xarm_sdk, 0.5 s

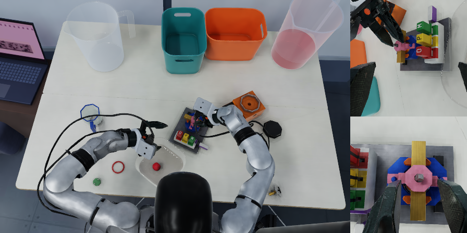R 386 -57 78, 22 59 -78, 94 -34 1, 35. L 281 68 156, 29 -80 -53, -64 25 -73, 80. Camera -16 21 990, 41 1 -91, 5 -100 1
right.set_servo_cartesian([386.2, -56.7, 78.1, 179.6, -38.6, 70.3])
right.set_gripper_position(365)
left.set_servo_cartesian([281.2, 68.5, 156.0, -125.9, -25.9, -142.1])
left.set_gripper_position(826)

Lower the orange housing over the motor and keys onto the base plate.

right.set_servo_cartesian([408.1, -82.1, 119.4, 175.0, -42.4, 56.0])
right.set_gripper_position(471)
left.set_servo_cartesian([281.2, 68.4, 156.1, -125.9, -25.9, -142.0])
left.set_gripper_position(844)
